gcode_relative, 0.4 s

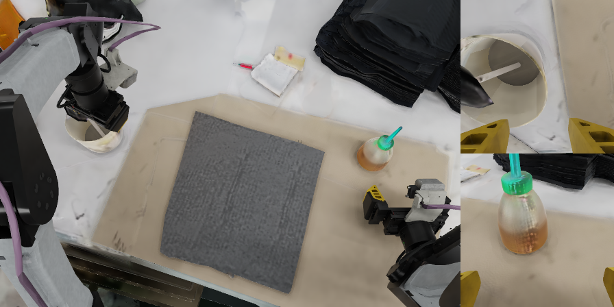R 414 -293 63, 90 26 -36, 28 -96 2, 93. L 368 319 136, 0 10 -99, -19 -98 -10, 45. Camera 101 -26 777, 38 11 -92, 28 -96 0

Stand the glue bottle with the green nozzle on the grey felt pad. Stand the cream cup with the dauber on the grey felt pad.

T1 G91 G1 X-0.1 Y0.6 Z-1.0 A0.3 B0.2 C0.1 S93.8
T2 G91 G1 X0.1 Y-0.3 Z0.2 A0.0 B0.0 C0.0 S44.7
